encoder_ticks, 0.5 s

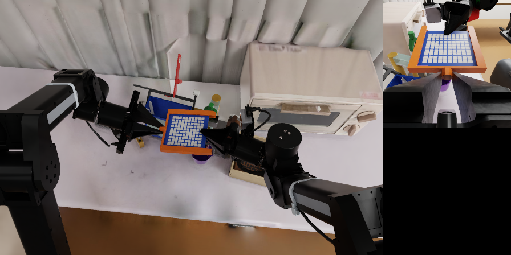R joints 14 100 36 53 -50 79, 357 -12 223, 41 90 -14, 2 14 99, 4. L joints 0 121 89 -74 68 -70, 367 100 211, -7 -94 -33, -100 7 1, 15. Camera 38 2 822, 48 3 -87, 6 -100 0
2207,3184,2461,2652,1473,2943,4,2048,3427,3058,1209,2827,1248,15

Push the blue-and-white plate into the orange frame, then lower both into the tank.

2207,3191,2465,2660,1473,2949,22,2048,3429,3060,1211,2828,1245,0
